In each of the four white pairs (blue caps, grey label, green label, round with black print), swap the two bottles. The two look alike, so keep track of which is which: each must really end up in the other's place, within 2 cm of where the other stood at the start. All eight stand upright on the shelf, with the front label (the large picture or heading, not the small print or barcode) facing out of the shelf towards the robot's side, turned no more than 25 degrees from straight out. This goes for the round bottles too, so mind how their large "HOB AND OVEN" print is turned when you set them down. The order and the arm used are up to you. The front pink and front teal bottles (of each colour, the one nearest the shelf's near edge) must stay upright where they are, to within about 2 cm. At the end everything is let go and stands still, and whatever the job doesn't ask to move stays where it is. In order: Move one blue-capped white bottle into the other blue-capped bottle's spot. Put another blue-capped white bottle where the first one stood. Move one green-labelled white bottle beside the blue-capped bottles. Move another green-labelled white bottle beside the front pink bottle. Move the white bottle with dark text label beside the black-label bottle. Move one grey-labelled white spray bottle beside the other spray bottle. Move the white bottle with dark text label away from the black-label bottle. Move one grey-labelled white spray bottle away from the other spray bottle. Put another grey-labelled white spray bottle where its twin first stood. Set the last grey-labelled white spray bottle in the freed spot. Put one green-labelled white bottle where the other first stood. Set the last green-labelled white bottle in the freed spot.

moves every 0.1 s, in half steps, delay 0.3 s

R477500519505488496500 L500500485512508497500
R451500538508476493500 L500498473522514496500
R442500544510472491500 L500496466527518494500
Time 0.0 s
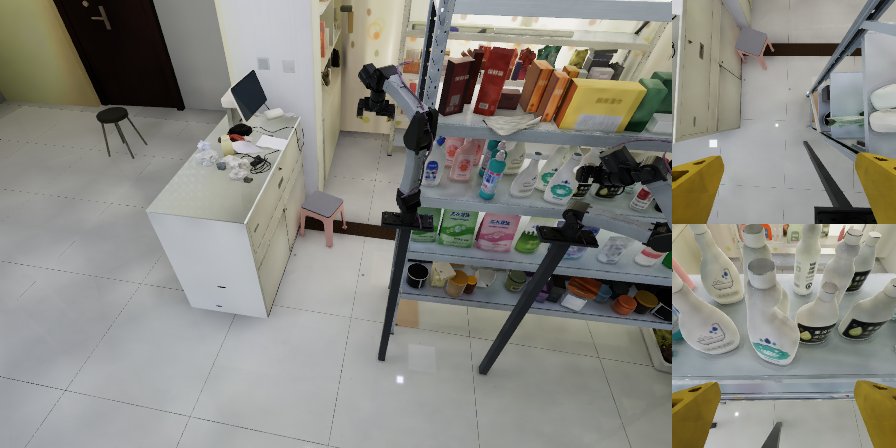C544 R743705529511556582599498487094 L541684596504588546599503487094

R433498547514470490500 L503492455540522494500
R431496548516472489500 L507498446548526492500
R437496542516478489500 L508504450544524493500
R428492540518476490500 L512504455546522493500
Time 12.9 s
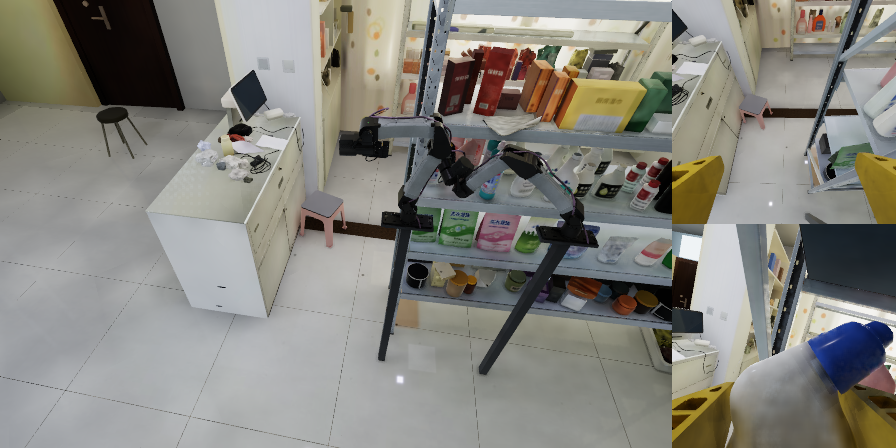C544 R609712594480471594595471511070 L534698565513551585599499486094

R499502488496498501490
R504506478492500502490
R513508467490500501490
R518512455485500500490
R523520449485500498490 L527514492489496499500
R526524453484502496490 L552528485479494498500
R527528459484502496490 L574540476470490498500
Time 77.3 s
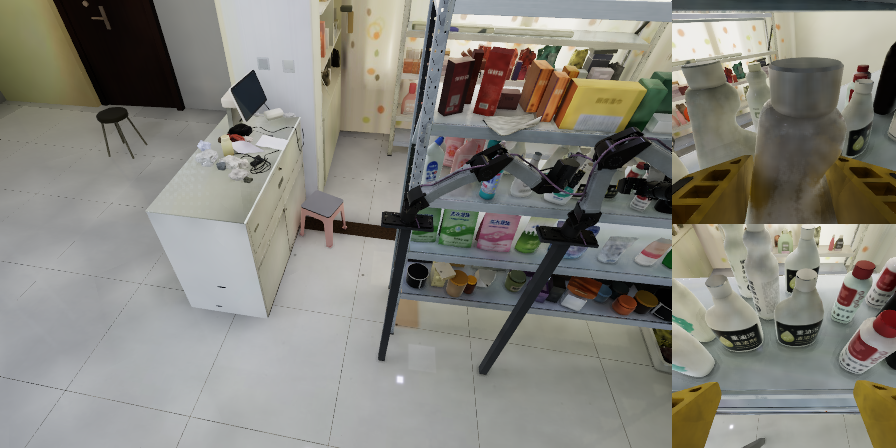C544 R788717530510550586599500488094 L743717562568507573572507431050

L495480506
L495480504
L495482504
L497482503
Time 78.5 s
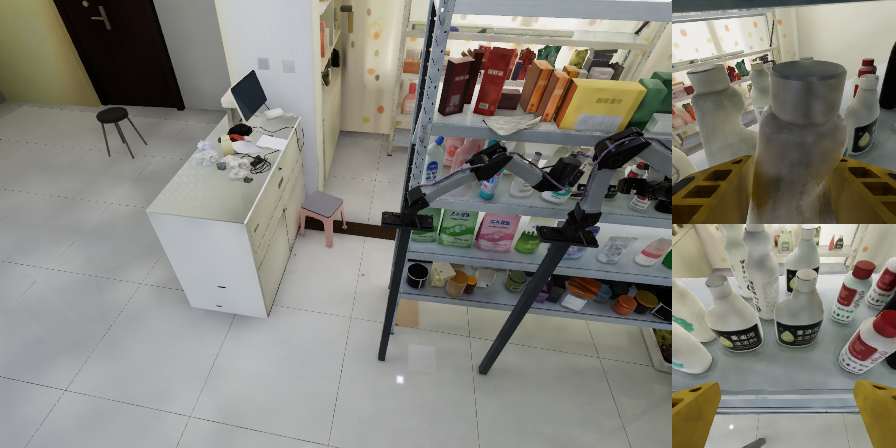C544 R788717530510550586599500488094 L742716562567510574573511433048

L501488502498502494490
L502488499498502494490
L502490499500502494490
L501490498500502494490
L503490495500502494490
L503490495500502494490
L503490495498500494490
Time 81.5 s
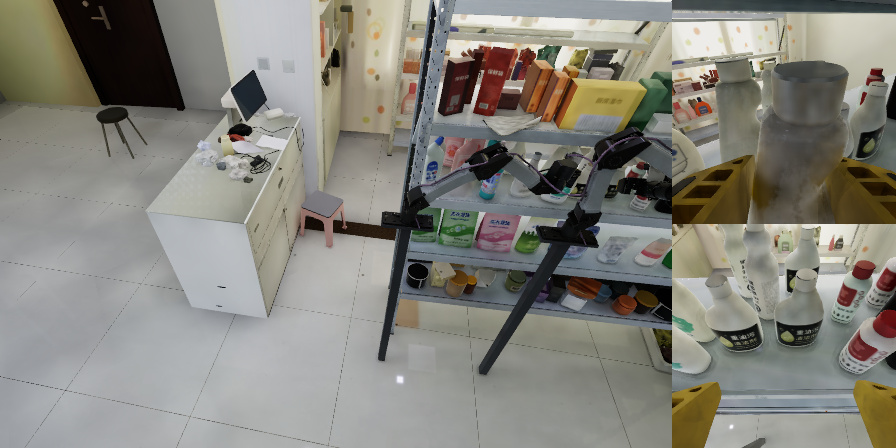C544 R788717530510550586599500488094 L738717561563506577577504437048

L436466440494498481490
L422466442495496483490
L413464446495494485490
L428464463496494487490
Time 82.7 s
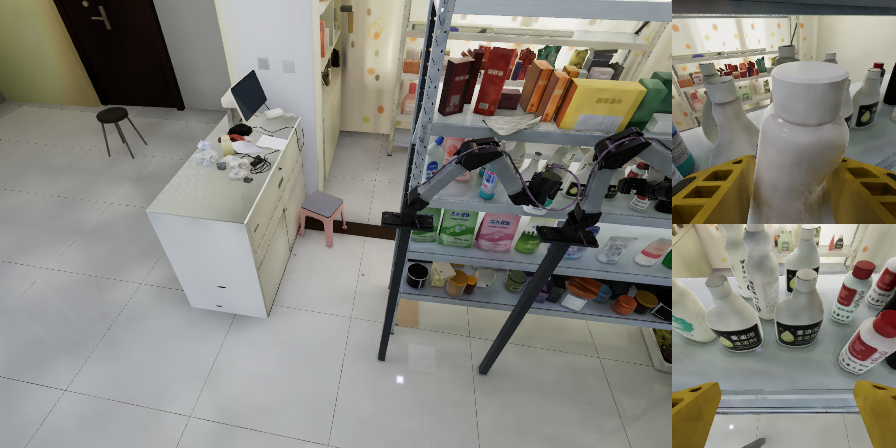C544 R788717530510550586599500488094 L710716543558507581581502442048

L412490493499490504490
L408496494500490506490
L394504494500488508490
L410504498502488508490
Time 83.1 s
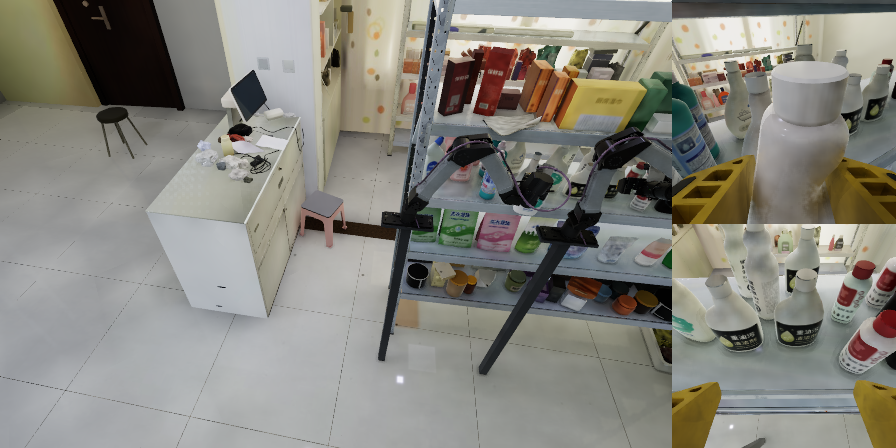C544 R788717530510550586599500488094 L698715541555509583583504444048

L409504502504488507490
L404506506505486509490
L389508506505486511490
L404504506505486511490
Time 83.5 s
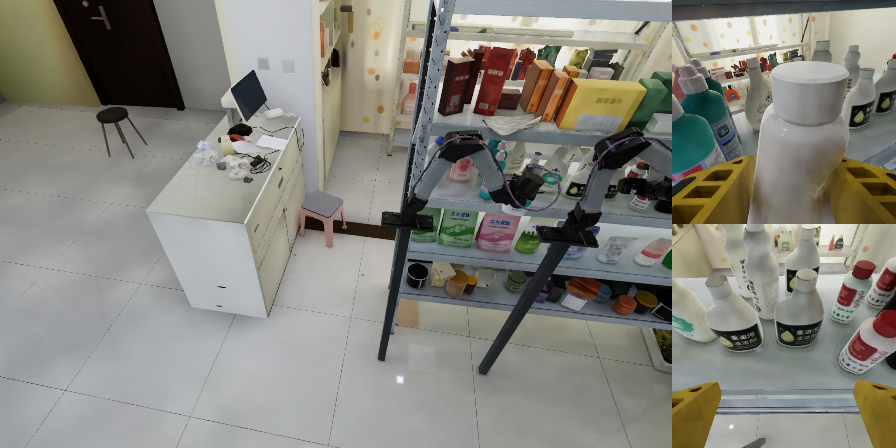C544 R788717530510550586599500488094 L687715540553510584584506447048

L403504512507486510490
L399508518510484512490
L385514522513482515490
L403514518513484517490
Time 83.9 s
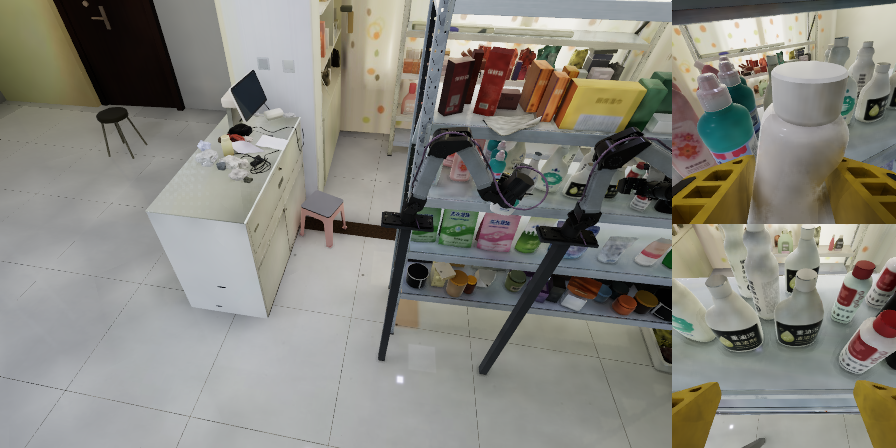C544 R788717530510550586599500488094 L675713540550510586586508449048

L404510522513482517490
L402510527515482516490
L387514534516480518490
L407516530516482518490
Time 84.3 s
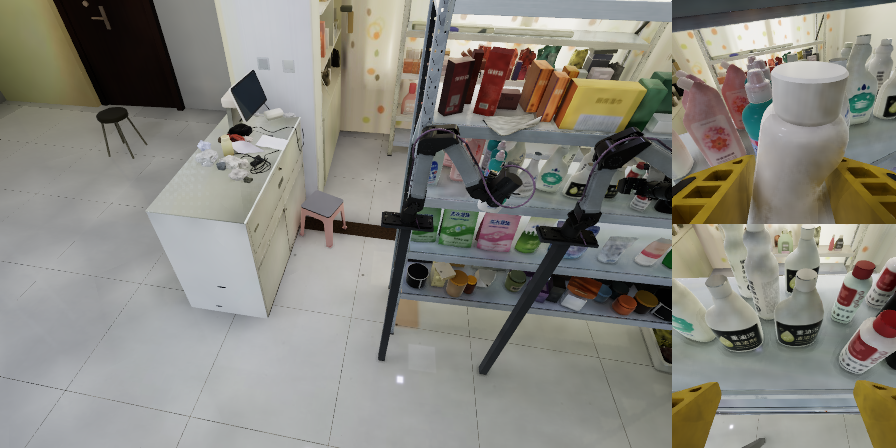C544 R788717530510550586599500488094 L663713542546509588588511453048

L411514537516480520490
L411516543514480521490
L397518554515476523490
L415516544515478523490
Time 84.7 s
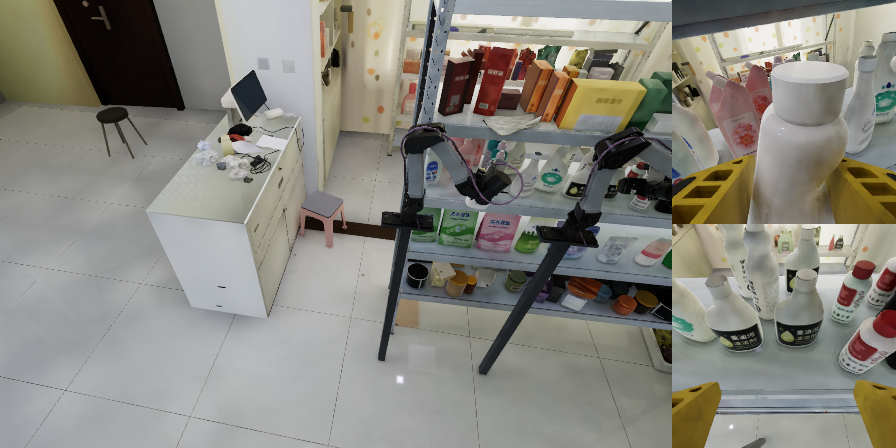C544 R788717530510550586599500488094 L651712545542508590589513457048

L419520549512478519490
L420528555508482519490
L421530557505484515490
L424528560503484512490
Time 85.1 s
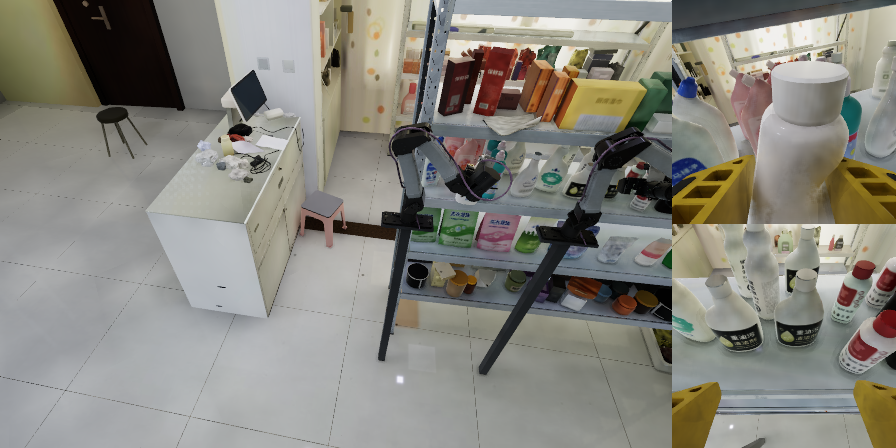C544 R788717530510550586599500488094 L642711551537507593592514463048

L434530557501486510490
L437536556499490511490
L434538557497488509490
L435540555496488507490
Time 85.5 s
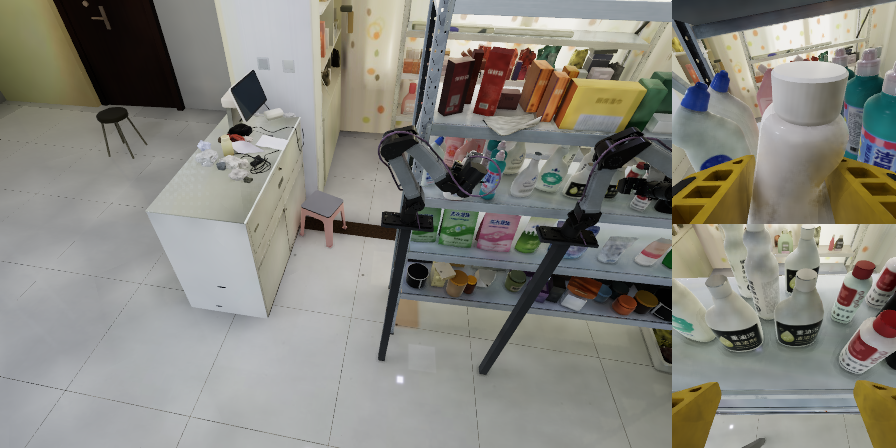C544 R788717530510550586599500488094 L630713561527506596595513473048

L441540549496488507490
L460548528497494511490
L478552511498498513490
L490554501498502515490
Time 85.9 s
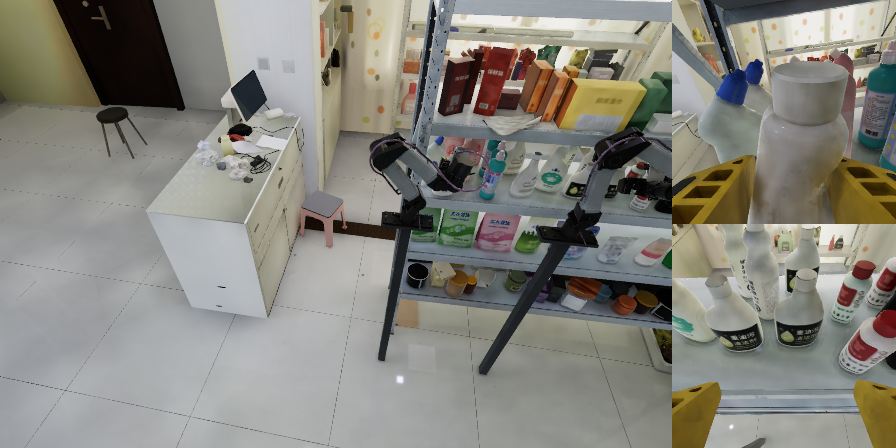C544 R788717530510550586599500488094 L618715571516507598598510483048

L493556498497504518490
L493548496497504518490
L490544495496504520490
L490546495495504525490
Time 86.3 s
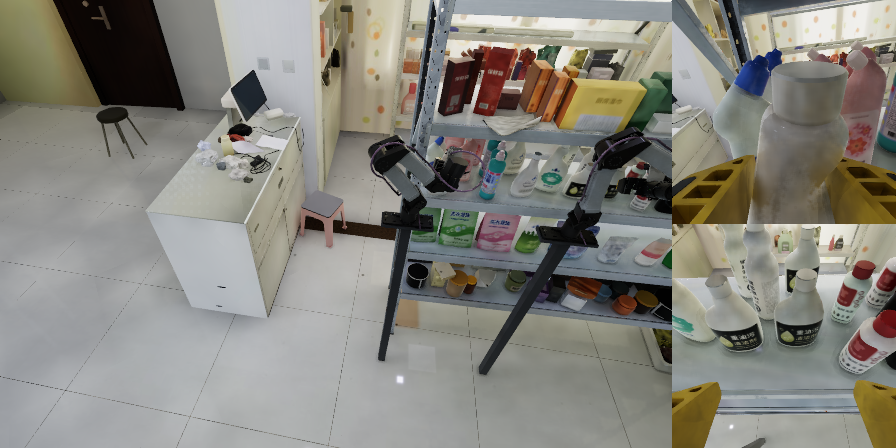C544 R788717530510550586599500488094 L616717573513507599599508486048

L490548495495506525490
L490548495495504526490
L490548495495504526490
L492548494495504526490
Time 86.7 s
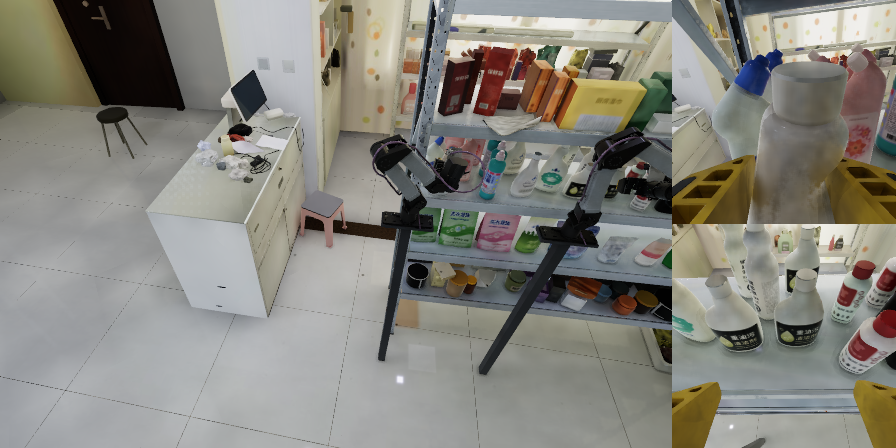C544 R788717530510550586599500488094 L616717573513506599599508487048

L491548497495504525490
L491544497495504525490
L493540498495504525490
L499510498498504509490
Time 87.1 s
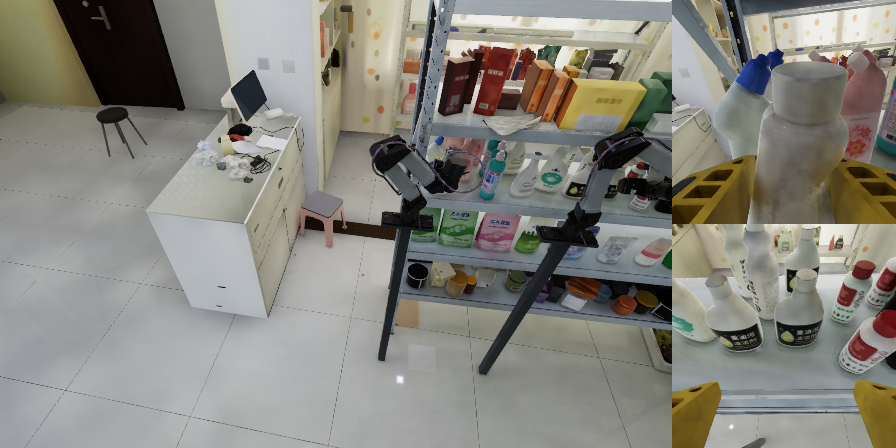C544 R788717530510550586599500488094 L615717573513506599599506487048

L506484498502504491490
L506486498502504493490
L506490500
L506492500
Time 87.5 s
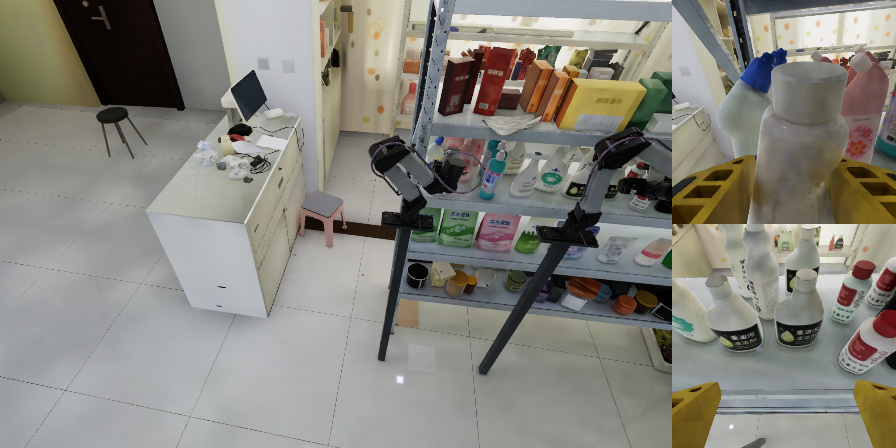C544 R788717530510550586599500488094 L614717573513506599599505487048

L506492500
L506490500
L506490500
L506490500
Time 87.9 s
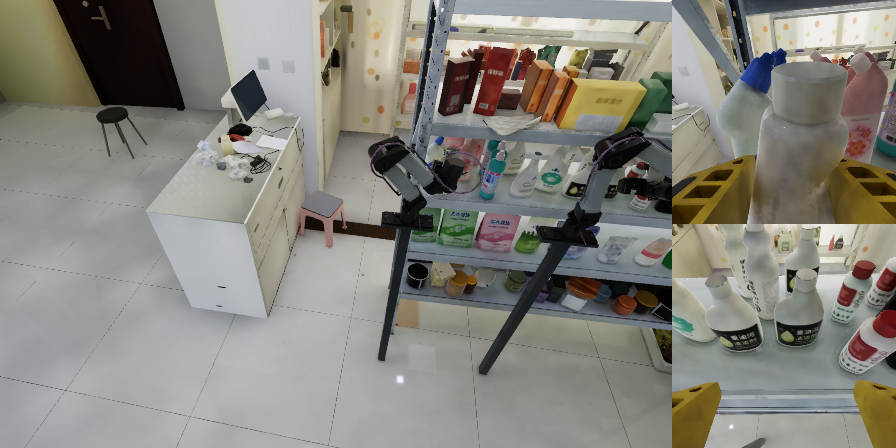C544 R788717530510550586599500488094 L615717573513505599599505486048

L506490498
L504490499
L502490499500500494490
L502492501
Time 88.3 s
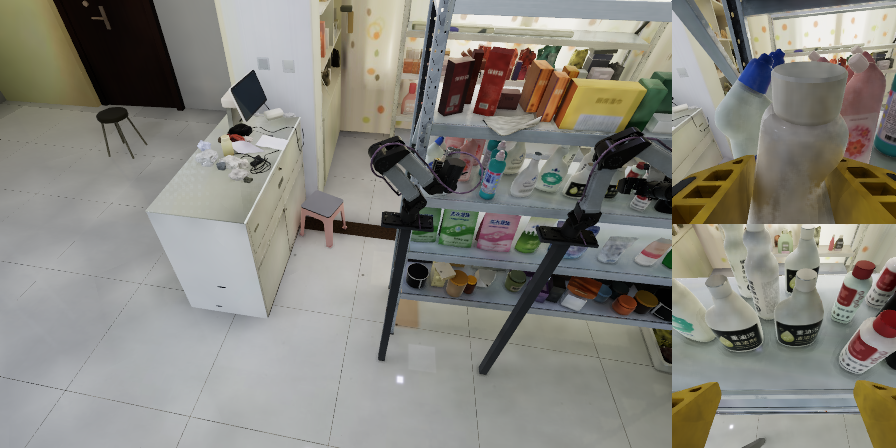C544 R788717530510550586599500488094 L615717573514505599599506485047

L502494501
L502494501
L504494499
L504494499
L502494501
L502492501
L502492499
L502494499
L502494499
L500494500
L500494500
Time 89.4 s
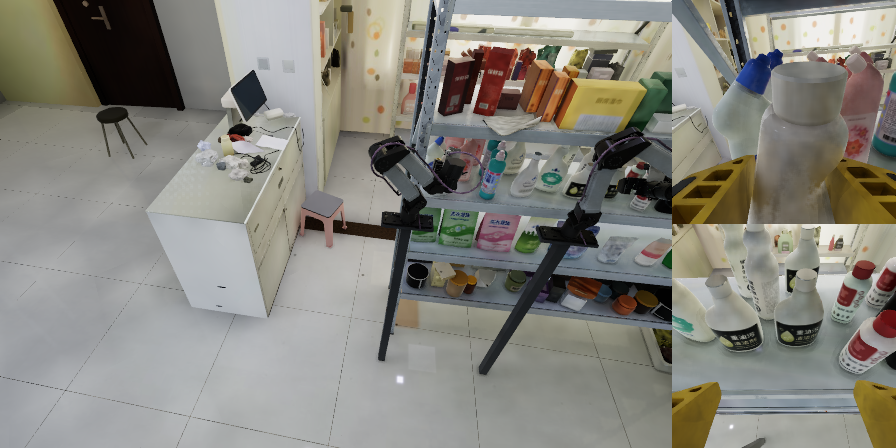C544 R788717530510550586599500488094 L615717573515506599599505485047

L500494500501500498528
L500494500501500498528
L498498501500500500522
L494518500499500511500
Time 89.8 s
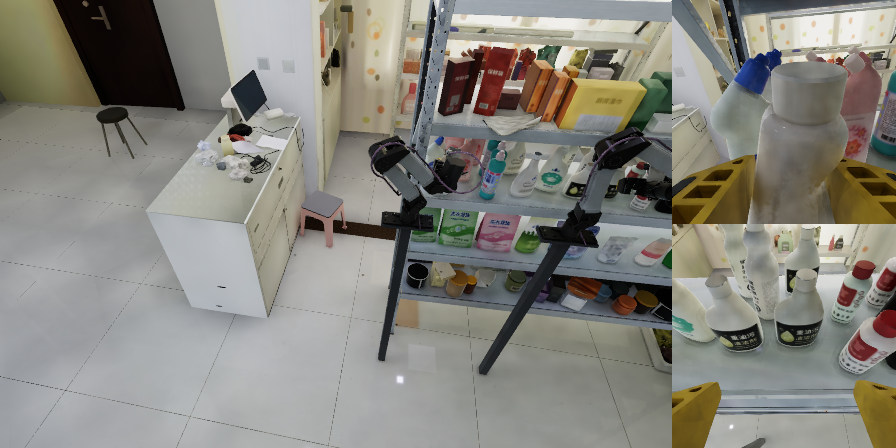C544 R788717530510550586599500488094 L616717573515506599599505484053

L492528500498498515500
L494528500498498515500
L491514498498500513500
L494500500499500511500
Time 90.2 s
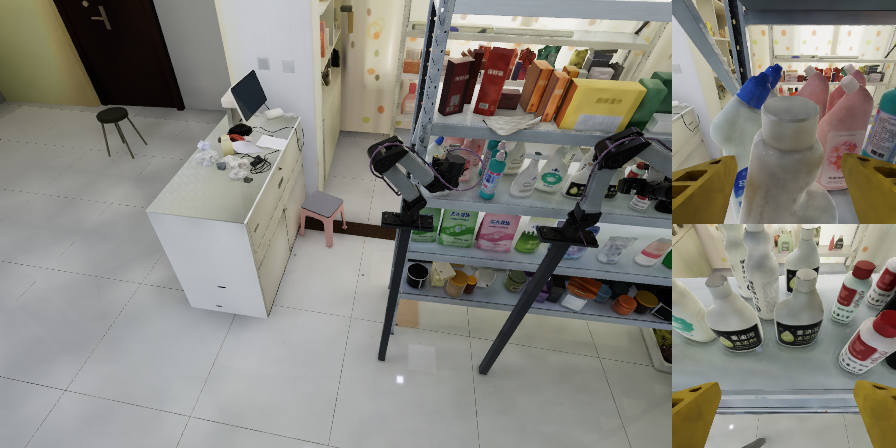C544 R788717530510550586599500488094 L617713573516503599599497484075

L496496499498500509500
L500494500
L502496501
L504496501
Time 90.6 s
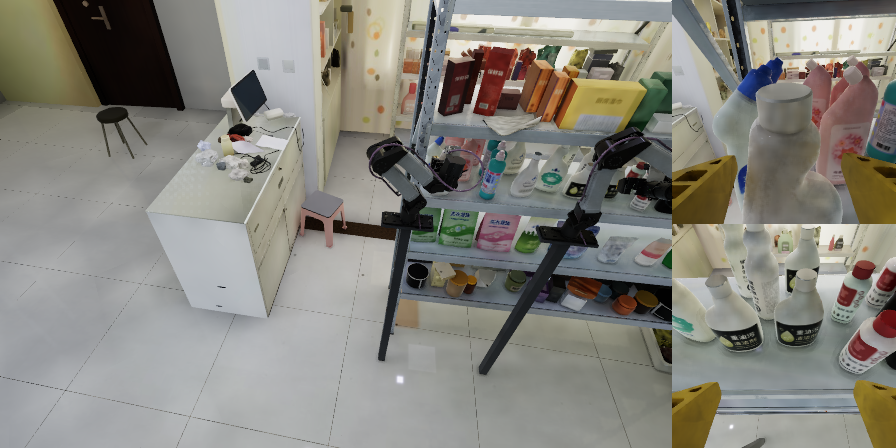C544 R788717530510550586599500488094 L615714573515504599599501484075

L498494492501496502500
L491496484501492502500
L491490476501492502500
L488486472502492499500
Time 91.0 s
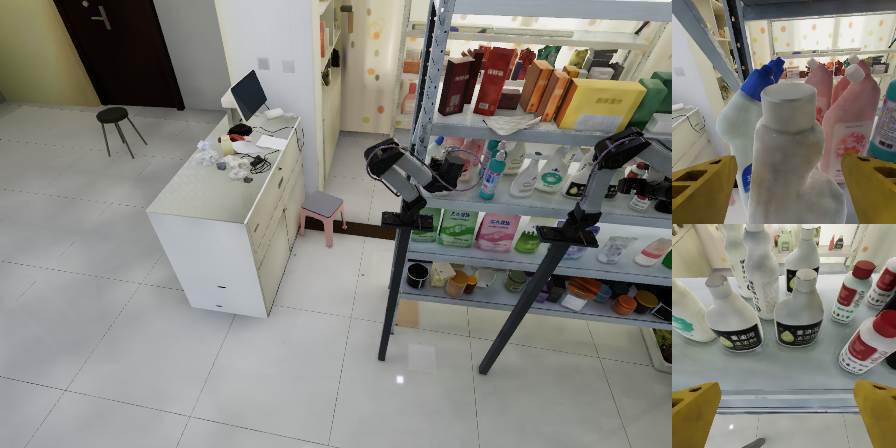C544 R788717530510550586599500488094 L615714573515505599599503485075

L500478471504498505500
L512476469505502511500
L522476468506506515500
L526478469508508519500
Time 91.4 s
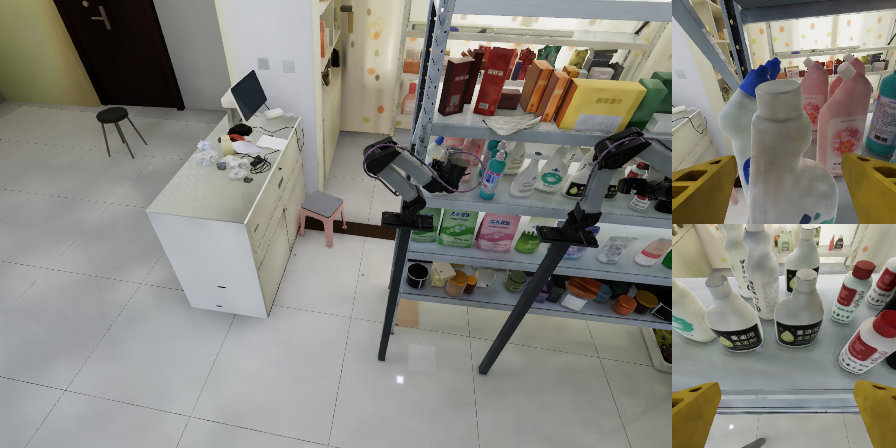C544 R788717530510550586599500488094 L616713568516504599599504483075

L529482473507510517500
L534478473506510513500
L542476473505512509500
L548476473504514507500
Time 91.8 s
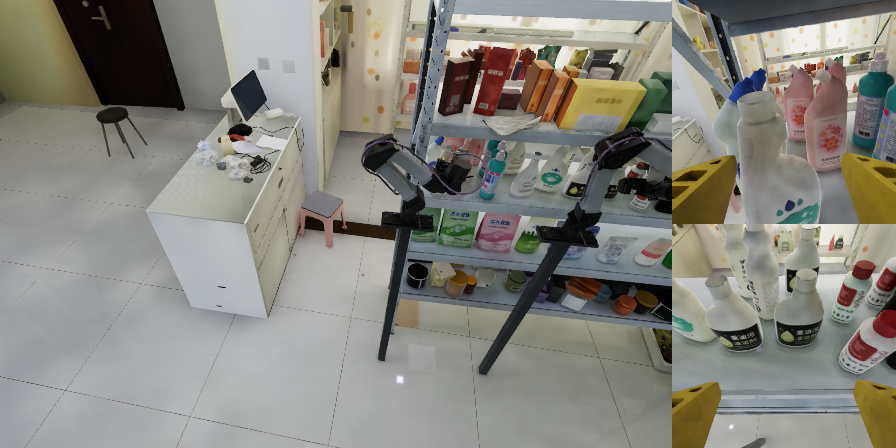C544 R788717530510550586599500488094 L620711562523503597596514477075

L562480471504516507500
L574482470504518507500
L562484475501516504500
L567484478501514502500
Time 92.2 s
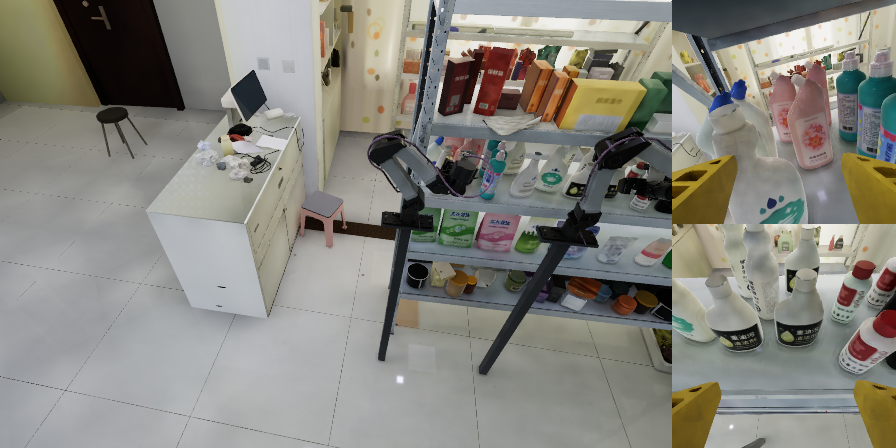C544 R788717530510550586599500488094 L627709558530502595593522471075

L571484479502514499500
L585492477503514503500
L594498478504514507500
L594494485503512503500
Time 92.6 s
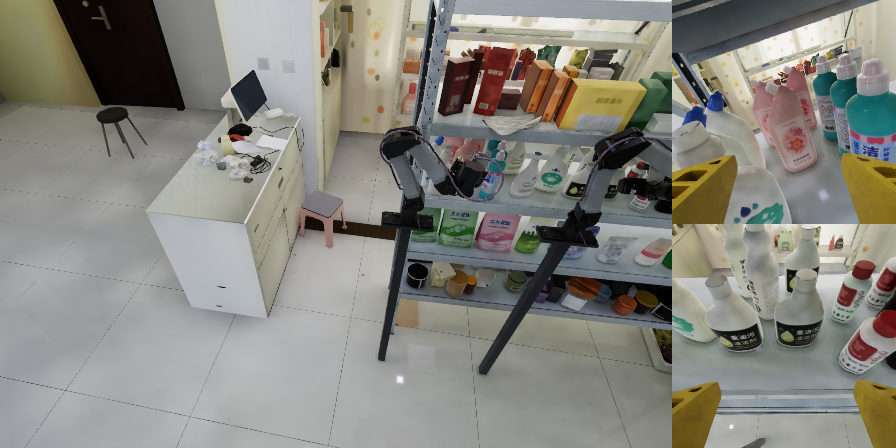C544 R788717530510550586599500488094 L637708555535503594590527466075

L595486489502508499500
L595492491502508501500
L594498495502506501500
L593500497503506503500
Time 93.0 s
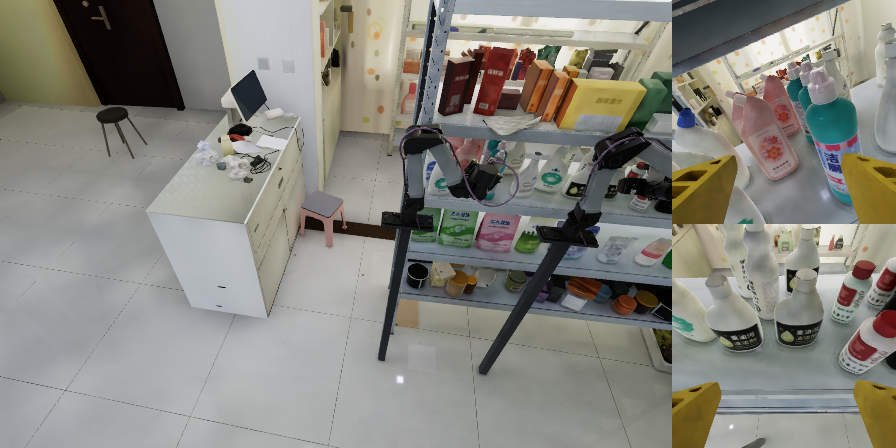C544 R788717530510550586599500488094 L652710551540503592586535461075

L565500502
L565500502
L572500504502504501500
L590504502502504501500
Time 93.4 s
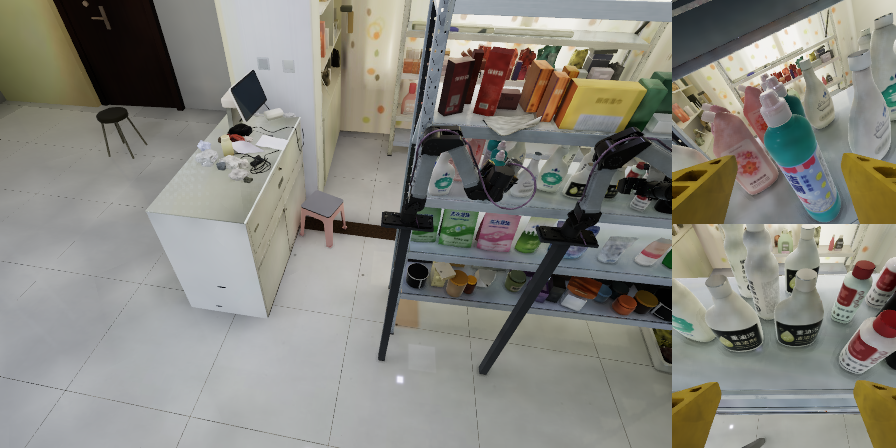C544 R788717530510550586599500488094 L667711549543503590583538459075

L568504503503504503500
L566506505502506501500
L571506508502506501500
L591508511504504501500
